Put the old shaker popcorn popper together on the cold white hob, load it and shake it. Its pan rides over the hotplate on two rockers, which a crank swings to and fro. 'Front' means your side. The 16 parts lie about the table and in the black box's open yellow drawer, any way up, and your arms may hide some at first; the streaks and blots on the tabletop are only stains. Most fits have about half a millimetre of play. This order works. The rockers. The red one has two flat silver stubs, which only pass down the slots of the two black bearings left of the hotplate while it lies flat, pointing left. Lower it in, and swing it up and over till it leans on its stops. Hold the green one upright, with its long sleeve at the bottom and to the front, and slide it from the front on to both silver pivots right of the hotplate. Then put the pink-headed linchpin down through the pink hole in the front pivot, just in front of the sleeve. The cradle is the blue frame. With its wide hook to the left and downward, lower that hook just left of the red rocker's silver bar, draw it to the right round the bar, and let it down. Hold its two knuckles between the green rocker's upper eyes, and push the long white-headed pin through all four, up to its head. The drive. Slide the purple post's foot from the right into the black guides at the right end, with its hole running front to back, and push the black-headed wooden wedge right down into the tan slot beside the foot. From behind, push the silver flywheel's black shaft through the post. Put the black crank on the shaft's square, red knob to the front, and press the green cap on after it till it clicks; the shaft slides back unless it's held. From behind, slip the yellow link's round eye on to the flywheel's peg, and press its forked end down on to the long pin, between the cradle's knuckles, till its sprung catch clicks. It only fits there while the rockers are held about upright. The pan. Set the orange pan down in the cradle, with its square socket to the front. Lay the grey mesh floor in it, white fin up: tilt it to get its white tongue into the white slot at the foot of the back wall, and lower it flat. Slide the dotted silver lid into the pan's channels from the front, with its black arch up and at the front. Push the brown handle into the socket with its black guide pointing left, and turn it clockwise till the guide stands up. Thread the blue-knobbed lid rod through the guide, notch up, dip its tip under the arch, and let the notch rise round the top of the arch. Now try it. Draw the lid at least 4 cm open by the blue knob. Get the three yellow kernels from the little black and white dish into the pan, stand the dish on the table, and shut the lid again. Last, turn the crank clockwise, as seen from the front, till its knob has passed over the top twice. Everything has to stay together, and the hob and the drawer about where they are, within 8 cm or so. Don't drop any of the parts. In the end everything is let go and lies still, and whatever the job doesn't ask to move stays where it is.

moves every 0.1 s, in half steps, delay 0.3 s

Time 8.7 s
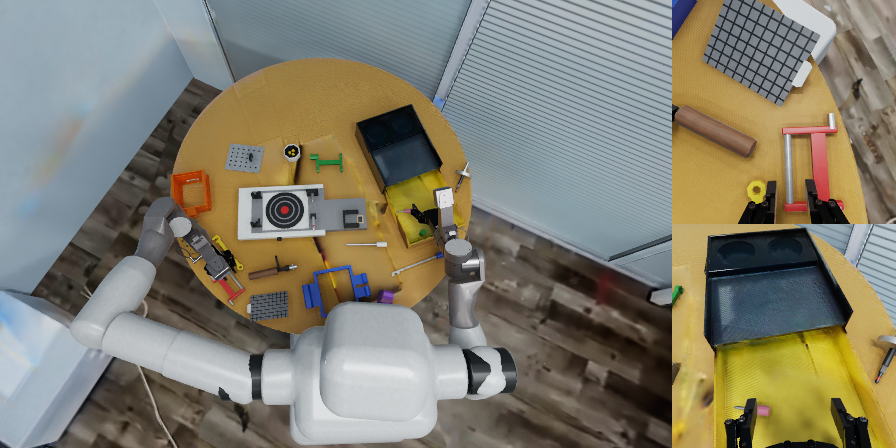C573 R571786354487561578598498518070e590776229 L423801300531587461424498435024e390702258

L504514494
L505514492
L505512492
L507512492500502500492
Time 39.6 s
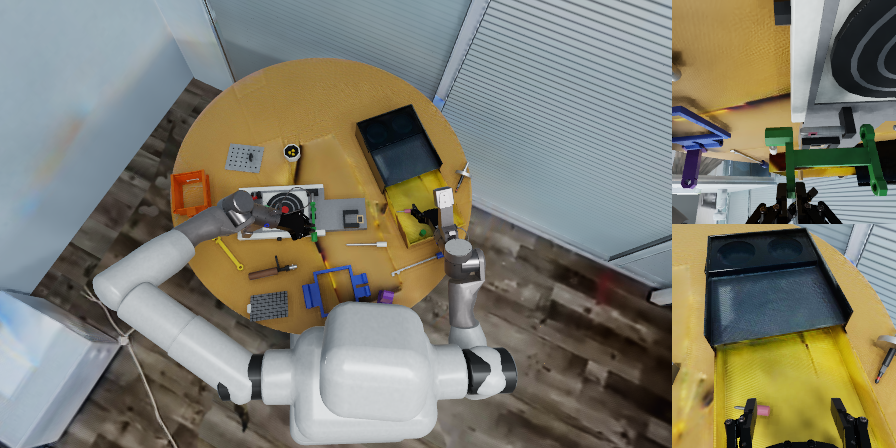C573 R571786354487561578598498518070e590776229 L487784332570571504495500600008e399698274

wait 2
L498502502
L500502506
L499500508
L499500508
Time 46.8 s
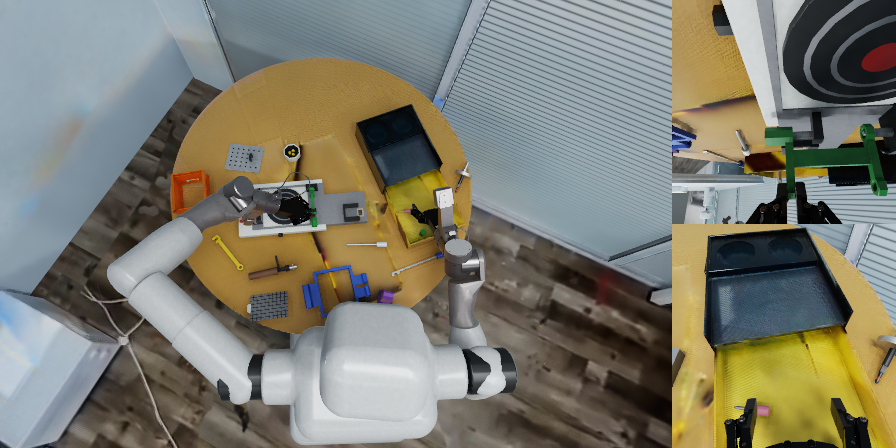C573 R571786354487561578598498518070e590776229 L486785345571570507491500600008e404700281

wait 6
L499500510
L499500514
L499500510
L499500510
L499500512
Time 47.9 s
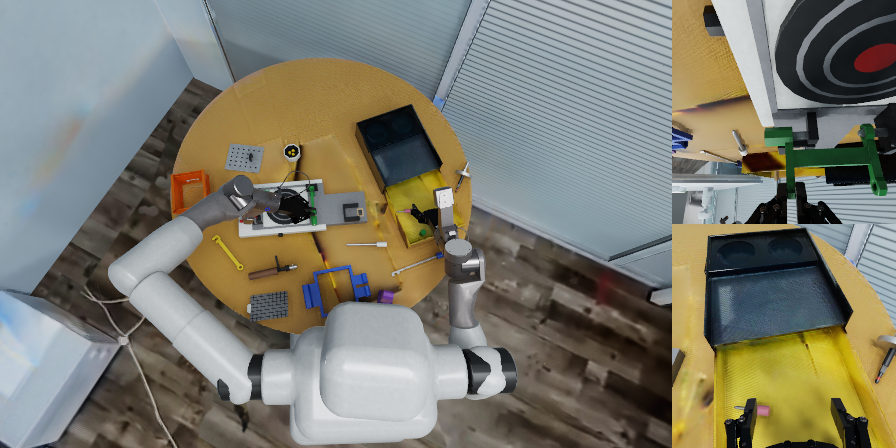C573 R571786354487561578598498518070e590776229 L486785346571570508490499600008e404700281

L499500508
L500500506
L499500508
L500500506
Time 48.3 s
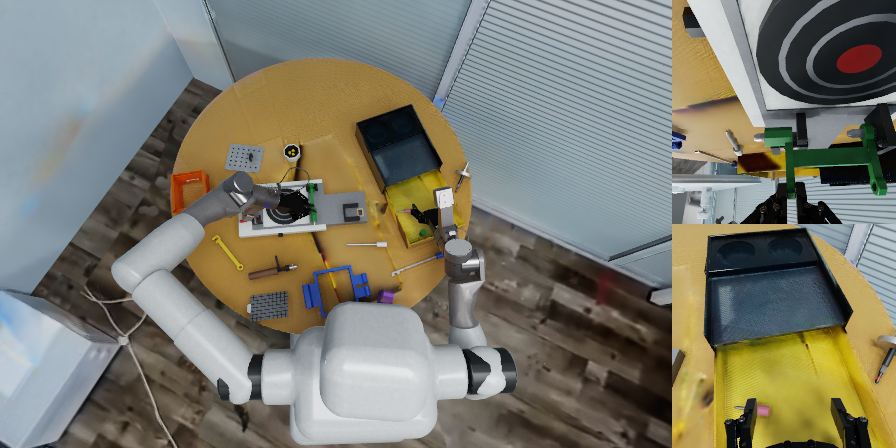C573 R571786354487561578598498518070e590776229 L486785349571570508490499599008e406701283

hold
hold
hold
L504502500499500510493
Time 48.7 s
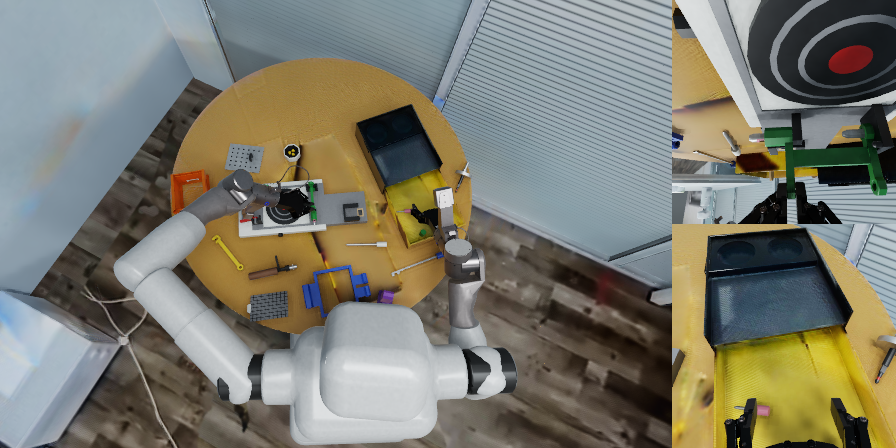C573 R571786354487561578598498518070e590776229 L486785350571570507490499600008e407701284

L508502501498498522493
L512502501498498528493
L510504501500500528493
L510504501500500528493
L510504501498500530493
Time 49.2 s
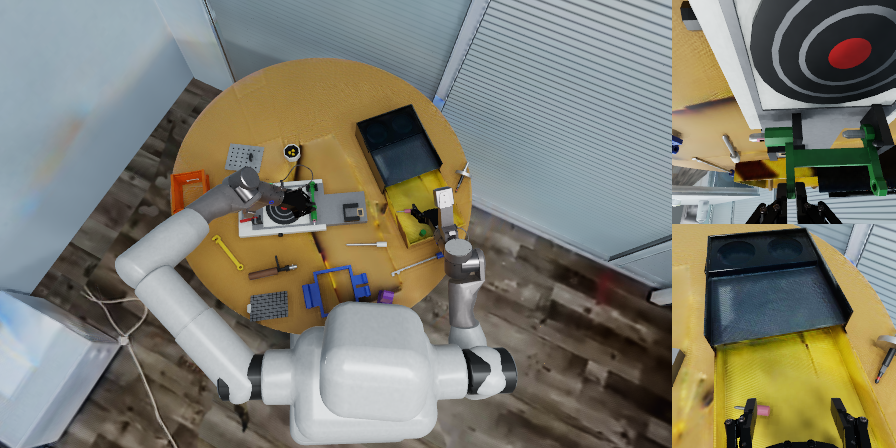C573 R571786354487561578598498518070e590776229 L487786350564577507489500599008e409698286

L510506501498500530493
L510506501498502528493
L504504500499502516493
L500502500500502506493
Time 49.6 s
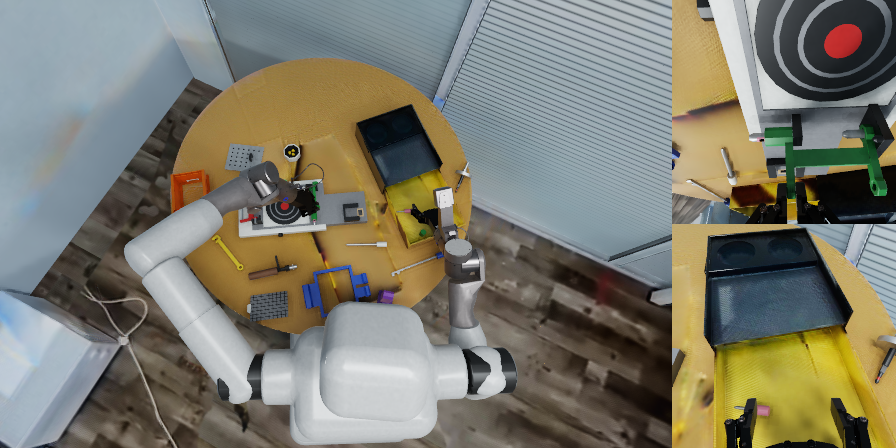C573 R571786354487561578598498518070e590776229 L489786350547588506489499599008e415693290

hold
hold
hold
hold
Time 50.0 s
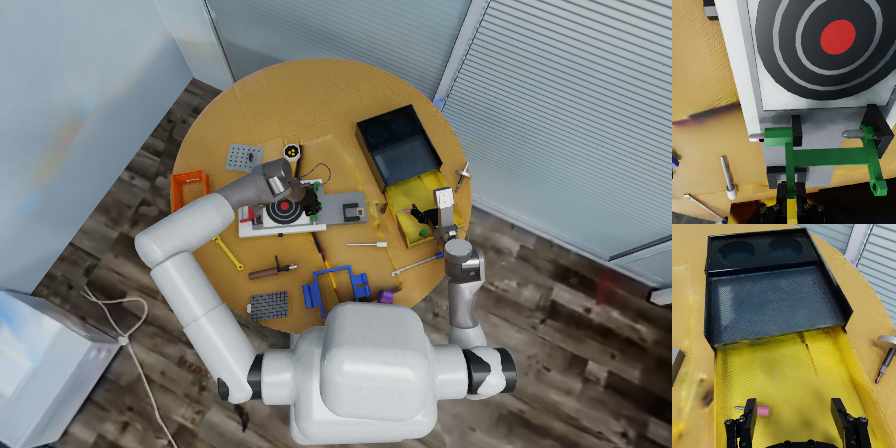C573 R571786354487561578598498518070e590776229 L490787350539592505490499599008e420690293

L498500500500500500514
L498500500500500500509
L500500500500500500507
hold
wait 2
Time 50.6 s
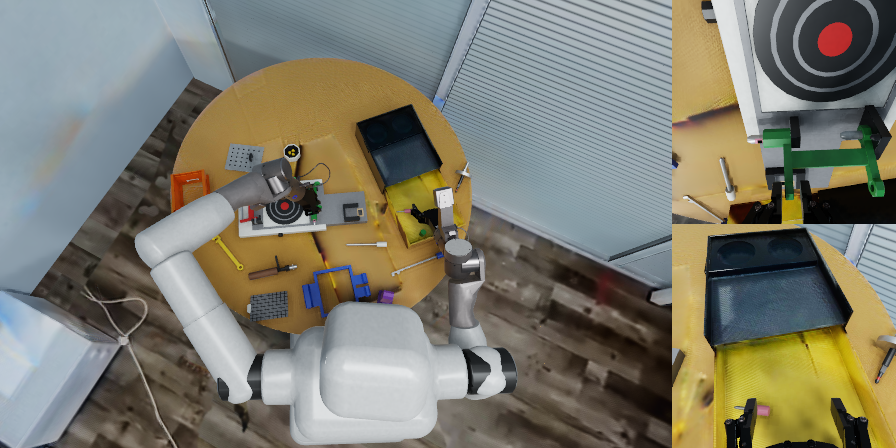C573 R571786354487561578598498518070e591776229 L490787351538592505490498599016e420690293

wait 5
R498504500498486498495 L500486498
R496510502498470498495 L500470498
R506512504498466496492 L500456502
R510514503496466494495 L500450502
R508512503498466494492 L500468504
R508512505498466494494 L500488504
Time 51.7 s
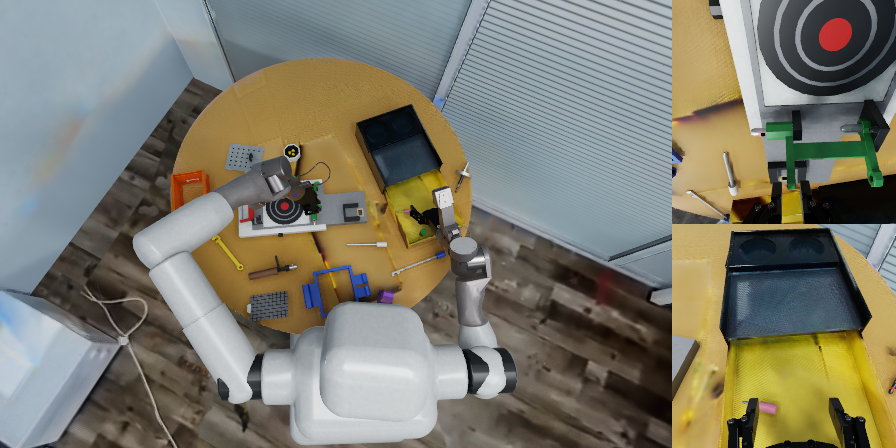C573 R569787354476561575595499532066e599773230 L490783350538592505490499599017e420688292

R506516502496464496491
R506514504496464496494
R508514505496466494492
R506512504498466494495
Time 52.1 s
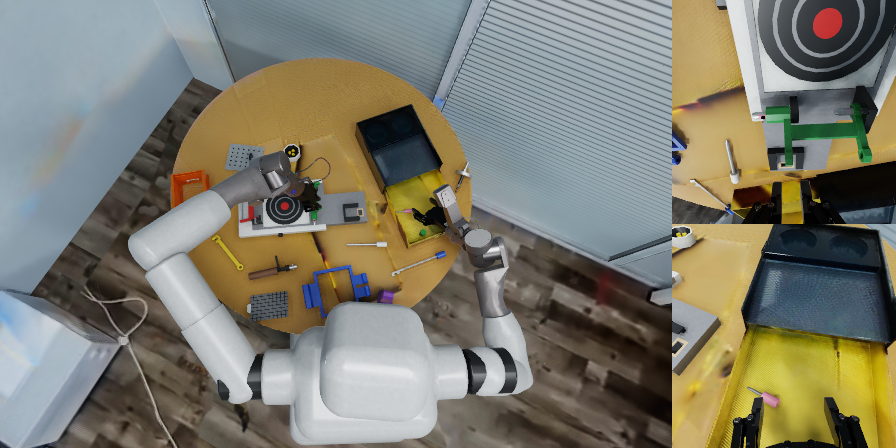C573 R568789354459563566583497555057e614766235 L490778350539592505490499599017e419686291

R504512504498466496492
R504512504496466496494
R504512506496466496491
R506510506498466496494
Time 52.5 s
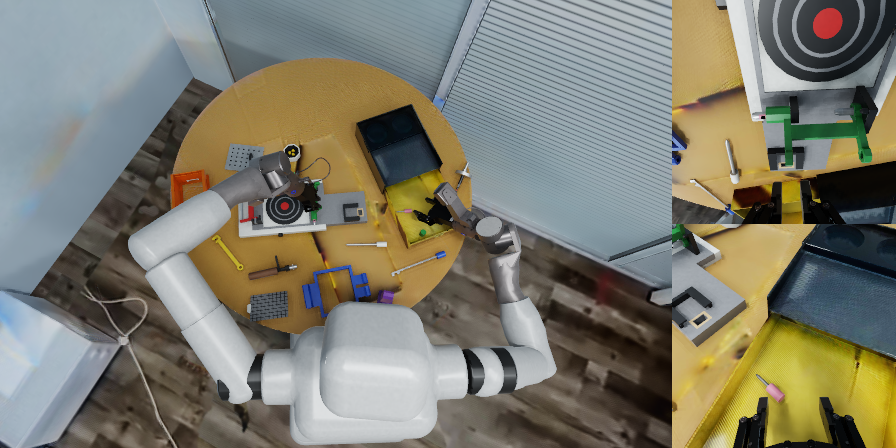C573 R568792354445565552566497575048e623758242 L490778350539592505490499599017e419686291

R506510506498466496492
R503510508498466496495
R501510508498466496495
R499508508498466498500e498468564
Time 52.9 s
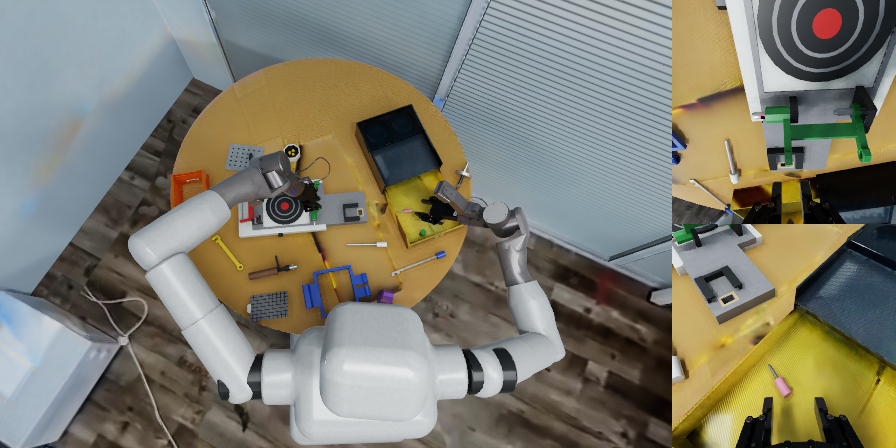C573 R567794354435568534544498590038e627753252 L490778351539592505490499599017e419686291

R499508508498466498500e495464566
R507508509498466496500
R501508508498466496500
R495508508498466498500
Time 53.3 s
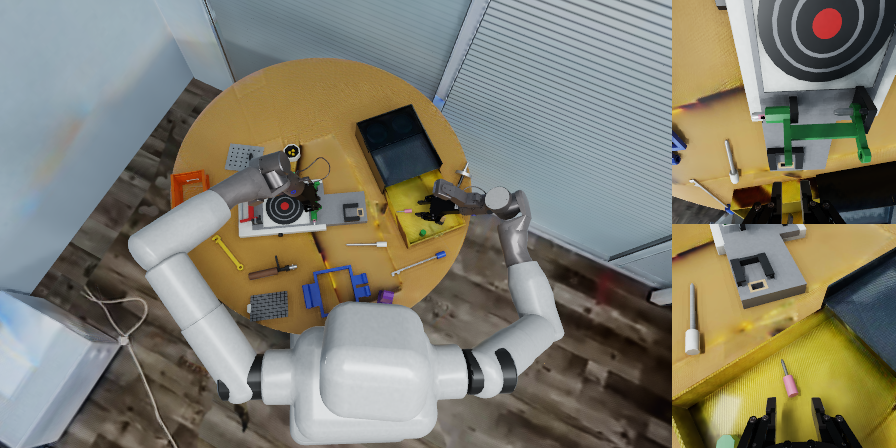C573 R567797353429569515520499598033e625748263 L490778351539592505490499599017e419686291

R503504508498480496500
R515500509500496494500
R506498504
hold
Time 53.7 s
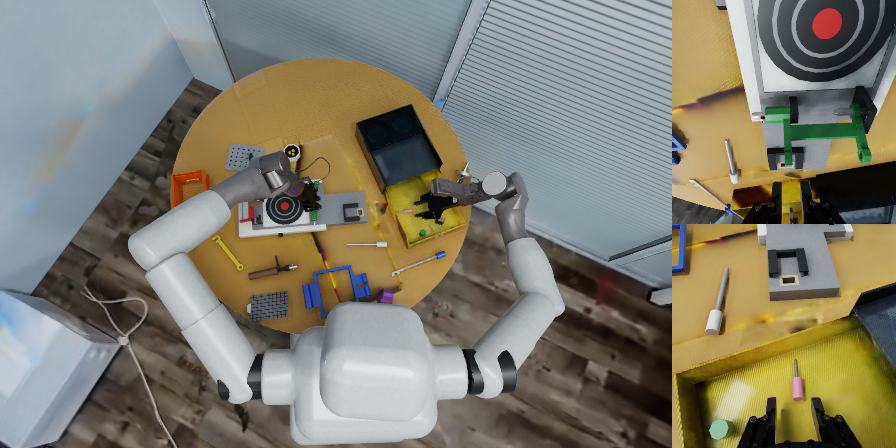C573 R566799354428570497496500600033e623741276 L490778351539592505490499599017e419686291

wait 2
R488512501497500492494
R478520502495500484494
R474512502497498488500
R478508502498498494500e497480516
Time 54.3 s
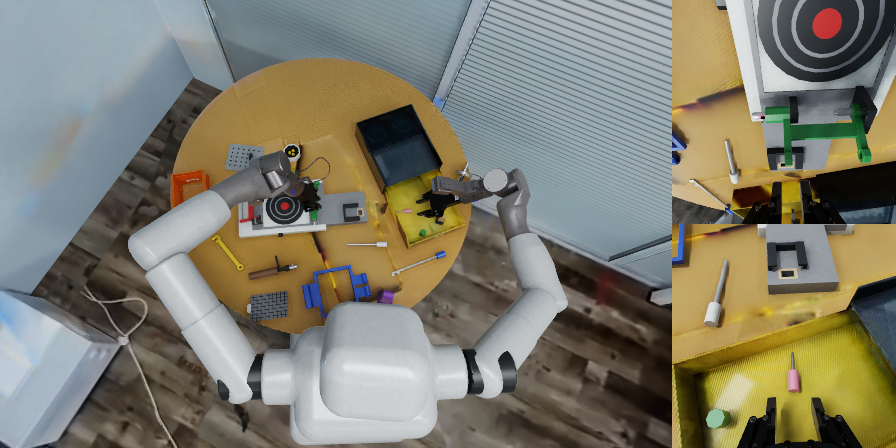C573 R567800355430572497496500600032e623738278 L490778351539592505490499599017e419686291

R484512501498500494500e501478516
R492514499497500492500
R494506500
R492508501500500500494
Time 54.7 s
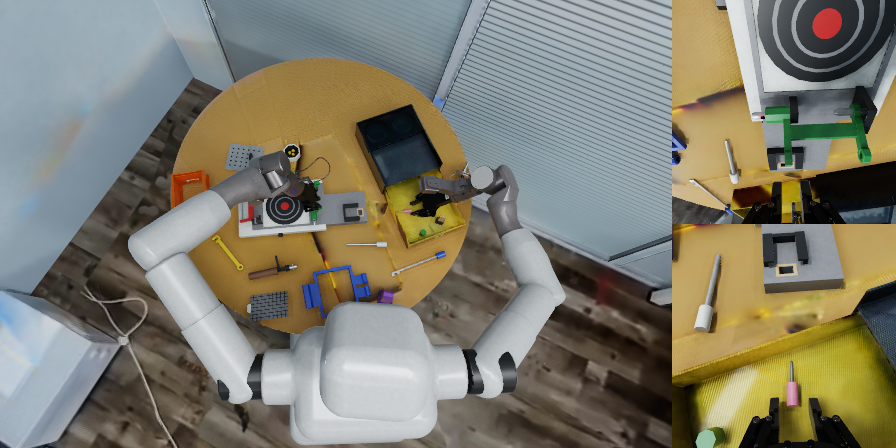C573 R563802355435576495496503600028e622737281 L490778351539592505490499599017e419686291

R492510499500500500494e501486508
R492512497e501484508
R498510500500500496495
R498508502500500498495
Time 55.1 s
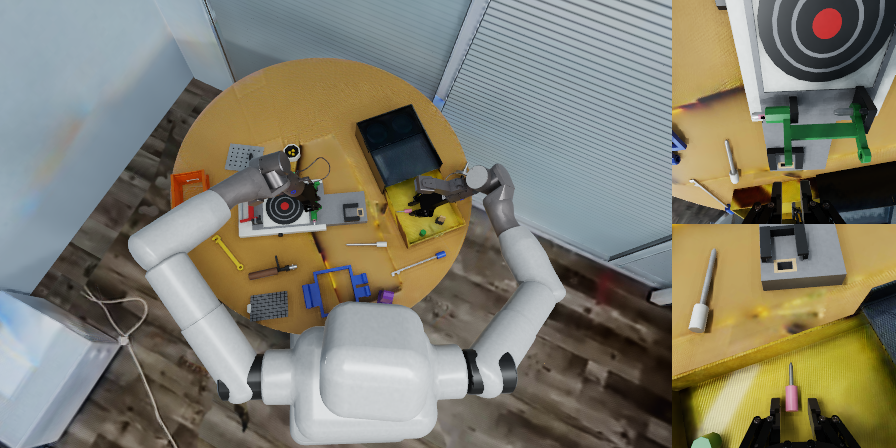C573 R561804355437577495496504600024e621735282 L490778351539592505490499599017e419686291

R496504498500500500480
R498504498500500500482
R500502498500500500490
R500502498500500500490
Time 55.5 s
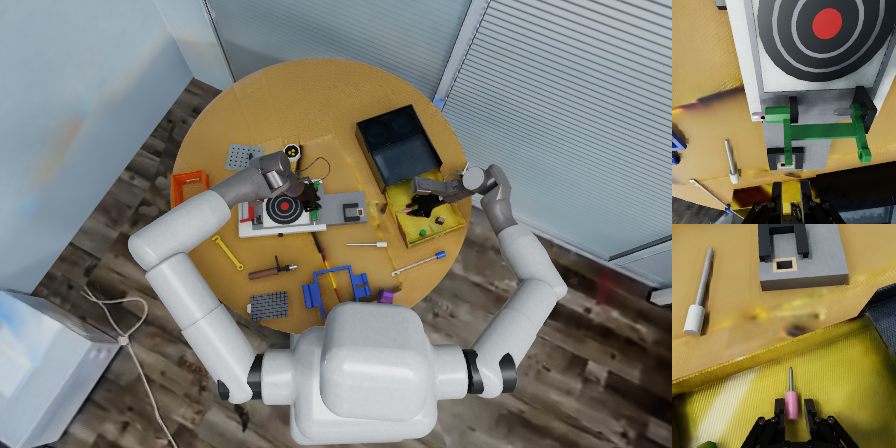C573 R560806355438578495496504600015e621734283 L490778351539592505490499599017e419686291

R500502498500500500490
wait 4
R502486498500498498490 L477500518508492501500
R504472496500496496490 L453500537514484501500
R504466500 L449498537514484501500
R504464500504492496490 L449500537514484501500
R506462498507488492490e512462507 L445500540516482501500
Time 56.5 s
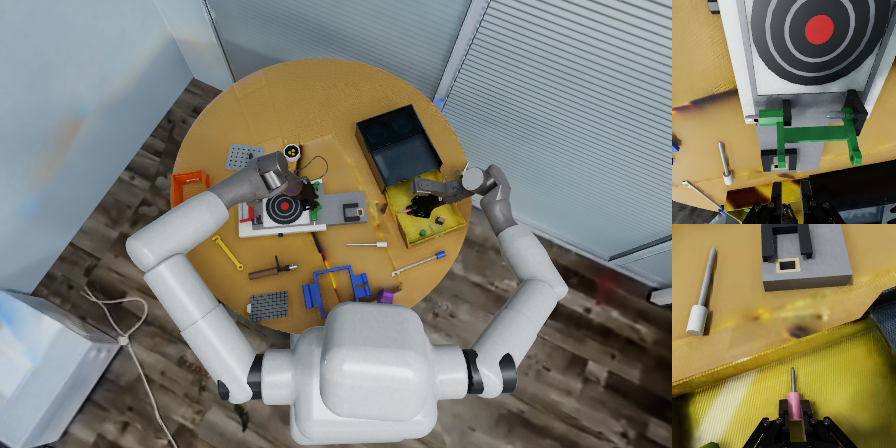C573 R560805354438578494495504600011e622733283 L487778353538592510486495599017e417686290

R504464500507488492490e511460509 L449502537512484501500
R508466499511482487490 L475502516506492500500
R506466494513474483490 L492502505
R498466494515472483490
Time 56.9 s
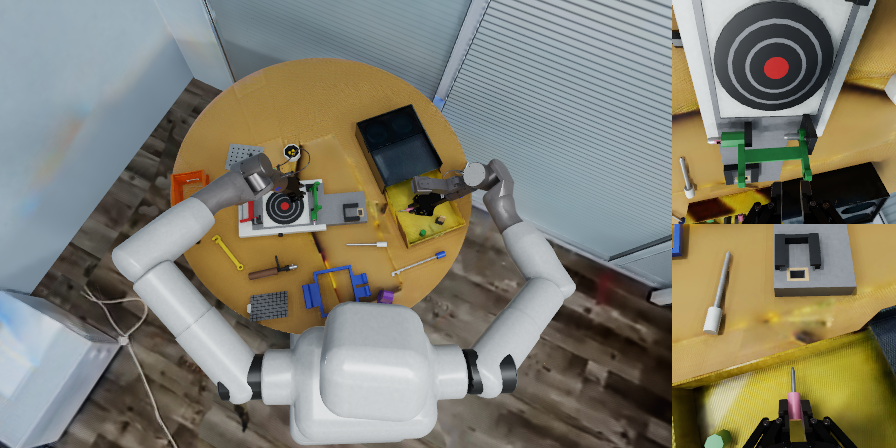C573 R561800354441580492490502600011e623730283 L478778361536590523475486596017e412687286

R494470496517472483490e503458512
R490474495517470483490e501454514
R494474500519470481490
R488476503519472483490
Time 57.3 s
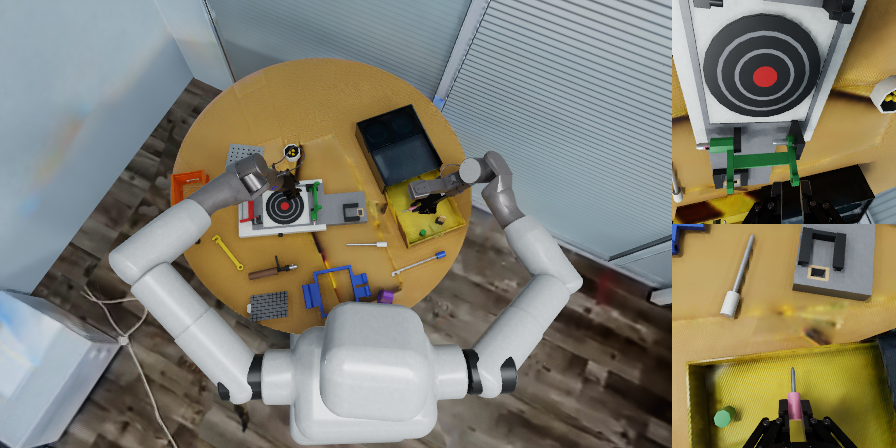C573 R562794353452587491475496597011e624724285 L474778363535590527471483594017e411688285

R480478501519470485490
R478480500519470485490e493462514
R476480500519470485490e491456515
R478478504521470485490
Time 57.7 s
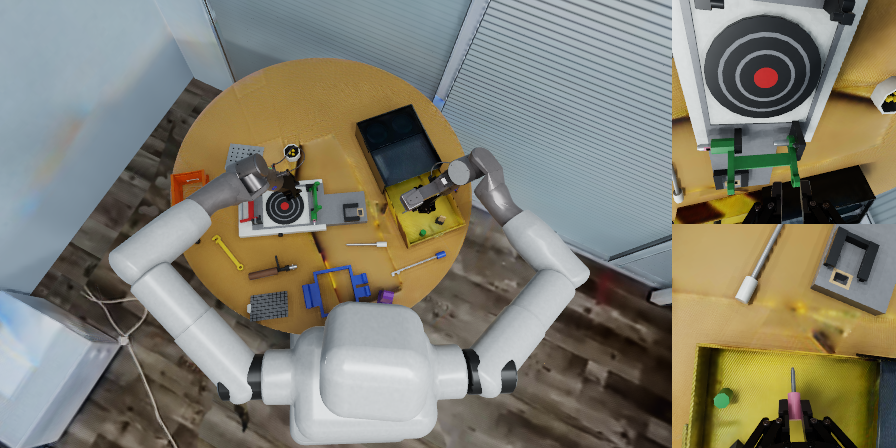C573 R561790352466594495453488587011e624716287 L474778363535590527472483594017e411688285

R474478506521470485490
R468480504521472487490
R464482503521470487490e485462515
R462484503523470488490e483458515
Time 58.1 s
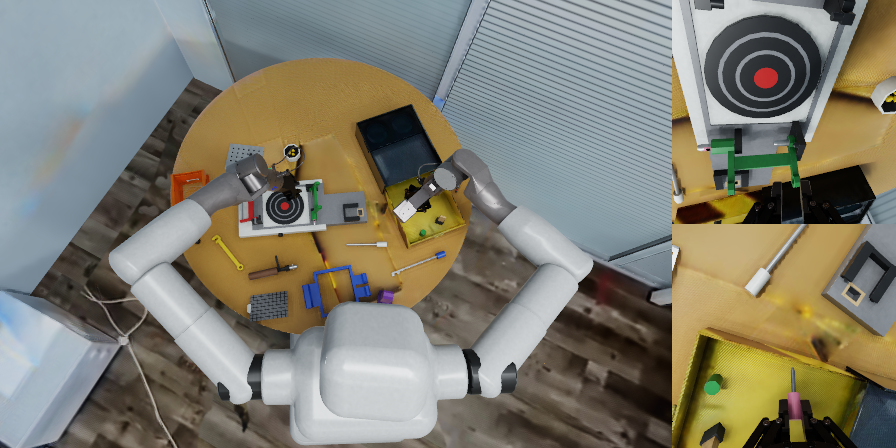C573 R557787352477597502434483574011e623710290 L474778363535590527472483594017e411688285

R464482505523470488490
R458482503523470490490
R454484503523470490490
R448486500523470490490e475472518
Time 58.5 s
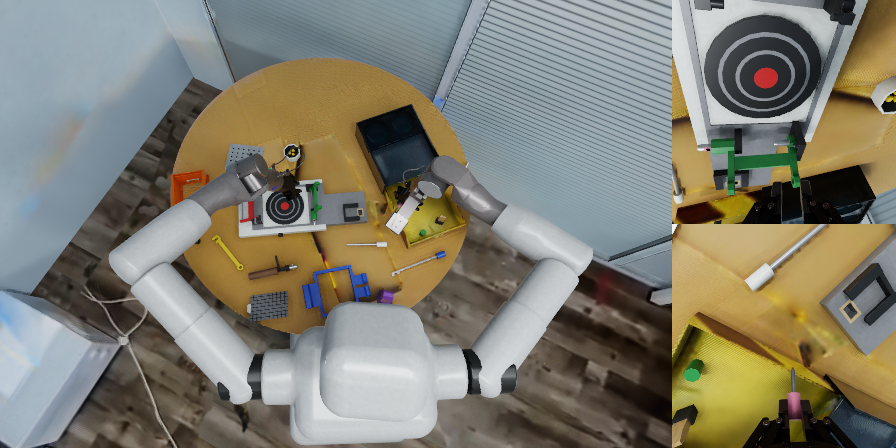C573 R550785353484598513419480556011e620705292 L474778363535590527472483594017e411688285

R446488500523472490490e471470518
R446488500523472490490
R442488498523470492490
R436490496523470492490
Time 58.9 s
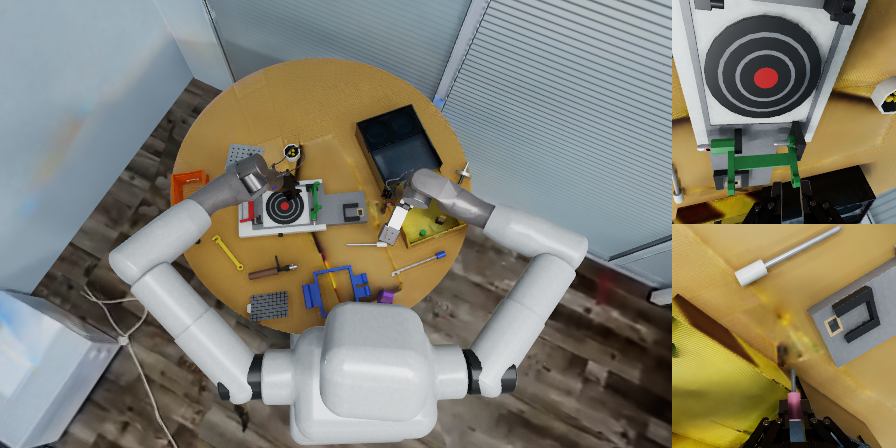C573 R541783354488596526409479535011e616701295 L474778363535590527472483594017e411688285

R432492493523470492490
R428496491523470494490
R429496489523470494490
R427498485521470493490
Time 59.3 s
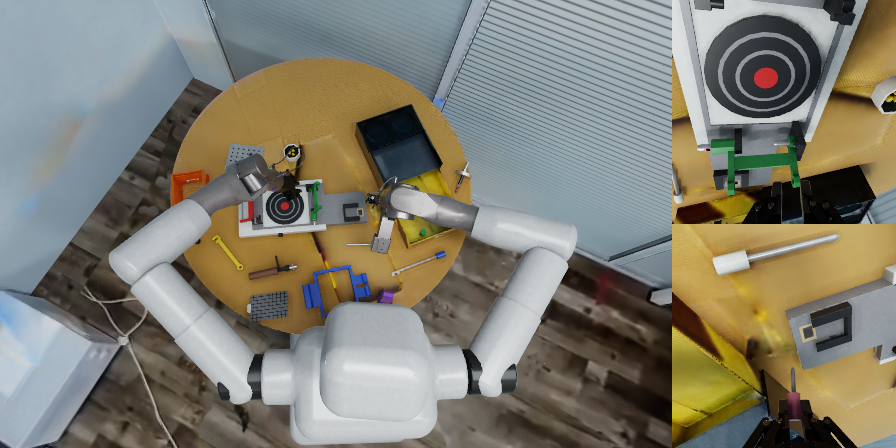C573 R530781354487591539402482512011e610699298 L474778363535590527472483594017e411688285

R423500481521470493490
R451502487512482497490
R451504483512484497490
R439504486518480495490
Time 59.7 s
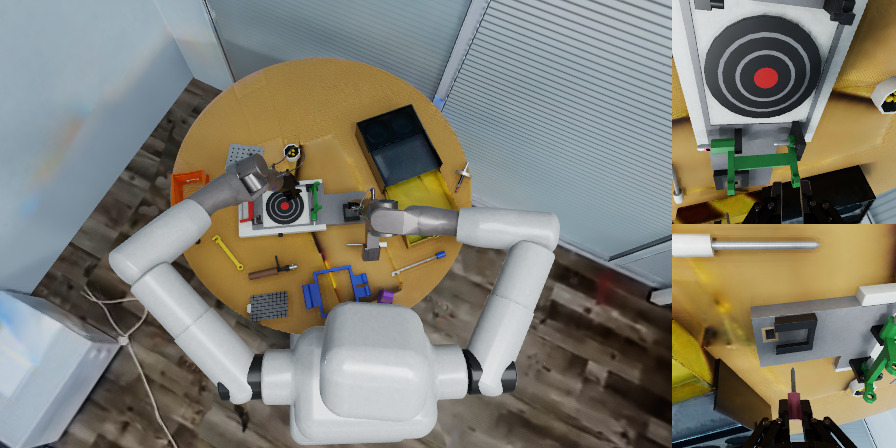C573 R518780353483586549401485491011e604698302 L474778363535590527472483594017e411688285

R443506480512480497490
R447510482510482497490
R441510484514480497490
R437512480514480497490
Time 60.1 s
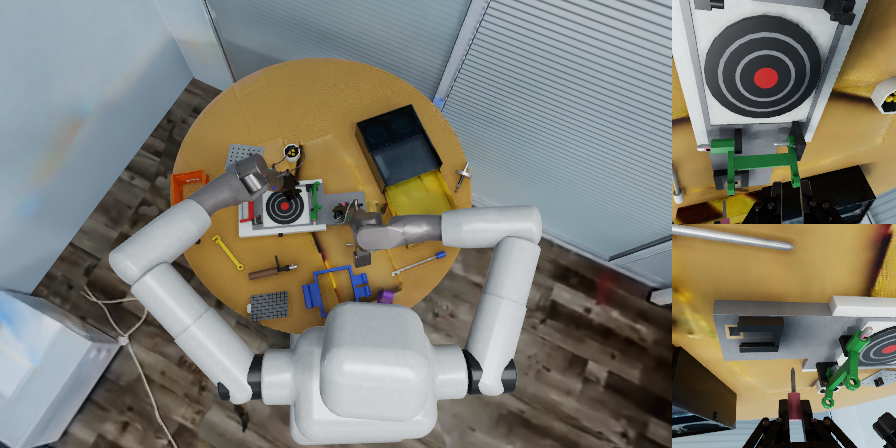C573 R505781349477580556404491474011e595698305 L474778363535590527472483594017e411688285

R451512483510486499490
R461510487508490499490
R469510492506492498490
R474508494506492498490
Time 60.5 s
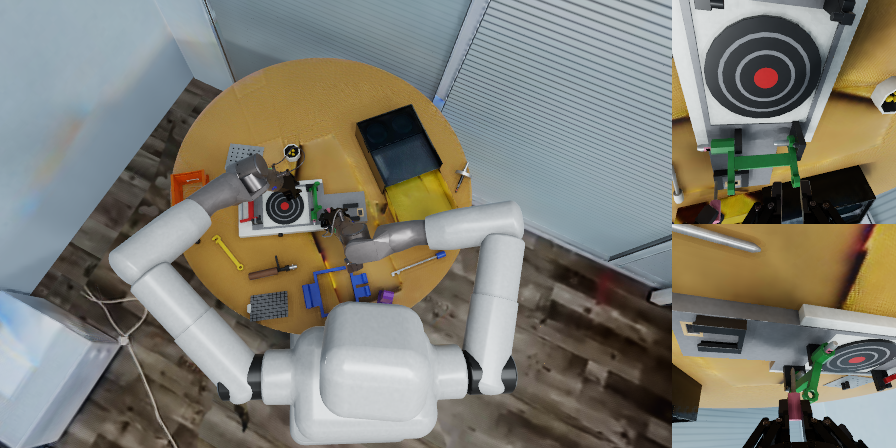C573 R495783346471575560408495462011e587700307 L474778363535590527472483594017e411688285

R478504496506494500490
R482504495
R484504497502496500490
R484502497504496498490
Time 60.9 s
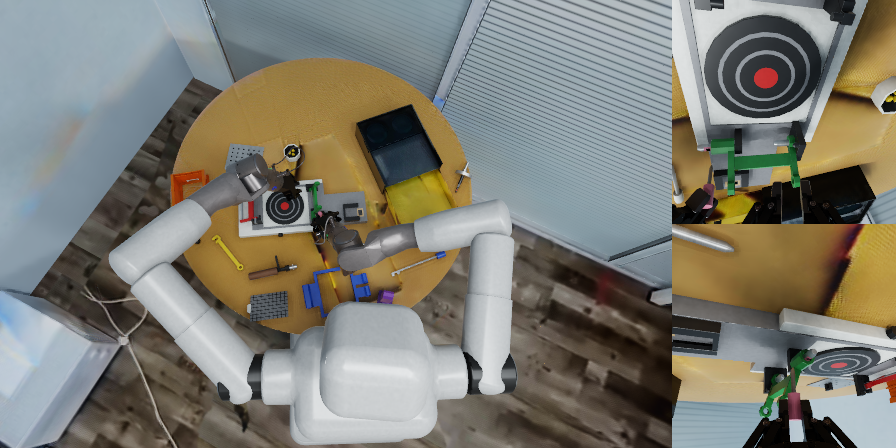C573 R489785344469573561410498456011e582701308 L474778363535590527472483594017e411688285

R484502497504496498490
R486502497
R494500502e500512500
R496498502e504510500
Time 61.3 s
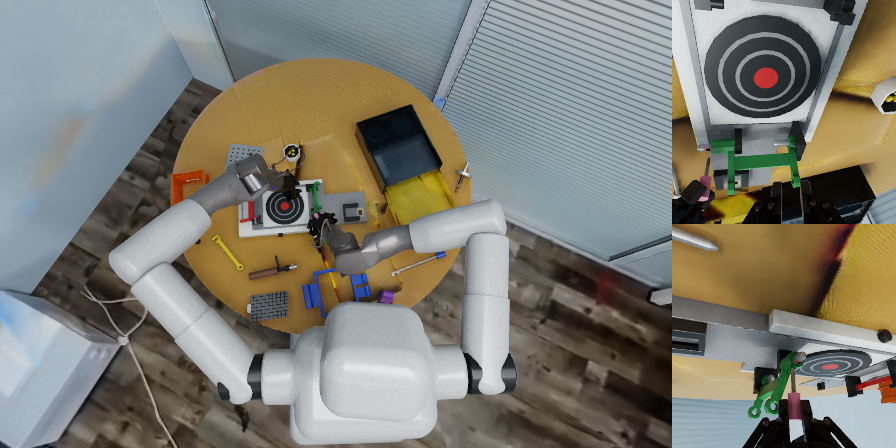C573 R486786343467571562412499453011e580702309 L474778363535590527472483594017e411688285

hold
R500498504
R500496504
R500496504
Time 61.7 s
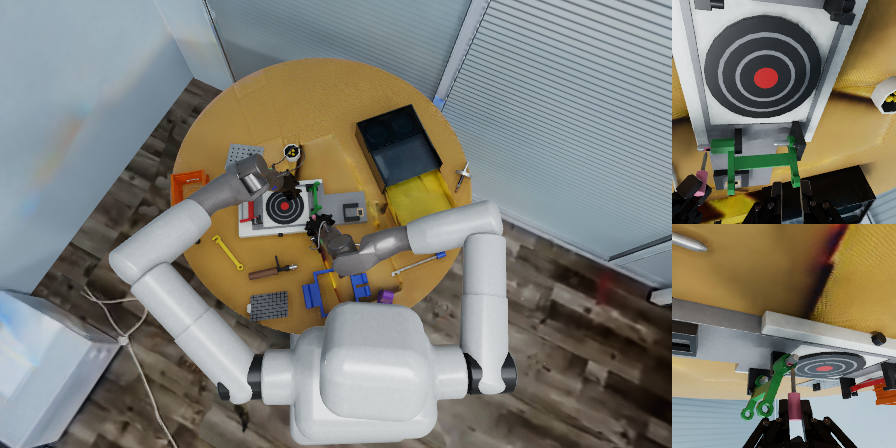C573 R484786342466571562412500452011e579704309 L474778363535590527472483594017e411688285

R500496504
R500496504
R500496504
hold
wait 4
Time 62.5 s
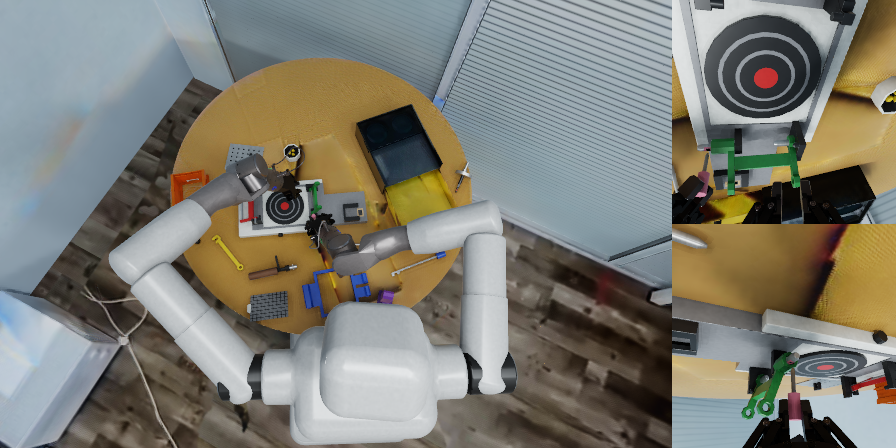C573 R484786343466571562412500453011e579703309 L474778363535590527472483594017e411688285

R500504500494500496490
R500506500488500493490
R496502502494500498490
R496504502
R498508498
R500510498
R498512498e504520500
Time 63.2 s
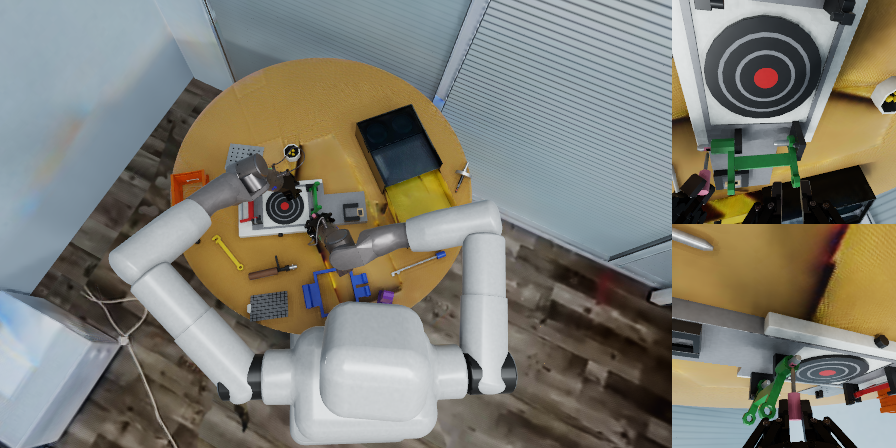C573 R484787343469574559412500453011e578703309 L474778363535590527472483594017e411688285

R498514498e504524500
R500512498
R500506498
hold
